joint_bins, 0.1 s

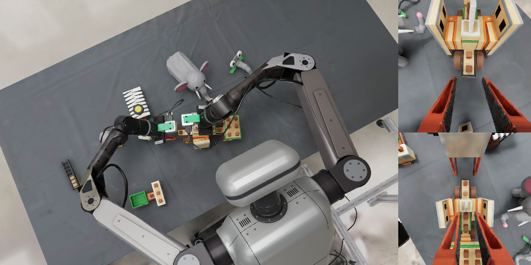R joints 35 161 -60 -21 -75 38, 381 11 161, 16 31 -94, 90 -43 1, 24. L joints -24 147 -92 -22 62 72, 427 110 84, -26 -57 -78, -91 43 -1, 44. Camera 151 139 1281, 18 -10 -98, -49 -87 0

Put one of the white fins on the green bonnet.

126 129 127 126 128 127 59 129 129 126 128 128 129 118
